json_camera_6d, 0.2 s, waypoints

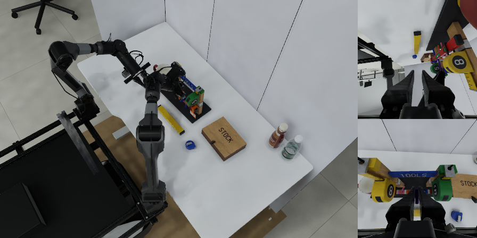R 11 -145 1395, 52 4 86, 64 65 -41, 8. L -149 -158 1421, 61 77 19, 74 -64 20, 18. Camera 1291, 0 -52 -85
{"right": {"position": [0.011, -0.145, 1.395], "rotation": [0.572, -0.759, -0.310, 0.638, 0.650, -0.413], "gripper": 0.008}, "left": {"position": [-0.149, -0.158, 1.421], "rotation": [-0.273, -0.015, 0.962, 0.744, -0.637, 0.201], "gripper": 0.018}}

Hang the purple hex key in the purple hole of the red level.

{"right": {"position": [0.012, -0.142, 1.400], "rotation": [0.580, -0.750, -0.319, 0.629, 0.661, -0.410], "gripper": 0.000}, "left": {"position": [-0.149, -0.158, 1.421], "rotation": [-0.273, -0.016, 0.962, 0.744, -0.637, 0.201], "gripper": 0.018}}
